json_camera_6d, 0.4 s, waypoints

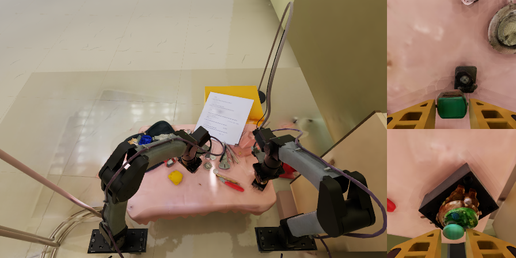R 282 199 867, 3 61 79, 97 -20 12, 17. L -11 160 938, 7 48 88, 74 57 -37, 24. Camera 894, -1 -57 -82
{"right": {"position": [0.282, 0.199, 0.867], "rotation": [-0.232, -0.765, 0.601, 0.972, -0.199, 0.123], "gripper": 0.017}, "left": {"position": [-0.011, 0.160, 0.938], "rotation": [0.672, -0.672, 0.311, 0.738, 0.568, -0.365], "gripper": 0.024}}

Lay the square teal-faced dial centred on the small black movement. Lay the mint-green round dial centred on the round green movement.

{"right": {"position": [0.284, 0.189, 0.862], "rotation": [-0.243, -0.789, 0.565, 0.970, -0.207, 0.129], "gripper": 0.011}, "left": {"position": [-0.002, 0.150, 0.932], "rotation": [0.685, -0.679, 0.265, 0.719, 0.571, -0.396], "gripper": 0.019}}
